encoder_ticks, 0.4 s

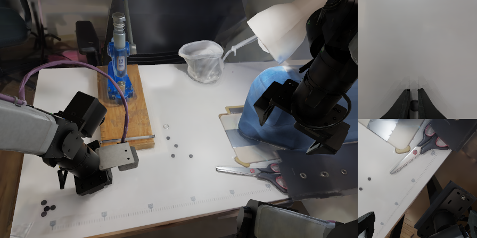R joints -25 61 69 -91 4 29, 136 -306 228, 8 -11 -99, -81 -58 1, 89. L joints -35 95 40 -19 15 46, 219 24 14, 8 -36 -93, -99 -13 -3, 7. Camera -78 7 563, 62 -27 -74, -25 -96 14
1766,2743,2829,1014,2095,2381,89,1647,3128,2503,1833,2215,2567,7

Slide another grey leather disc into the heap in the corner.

1766,2743,2829,1014,2095,2381,90,1742,3064,2425,1775,2213,2667,7
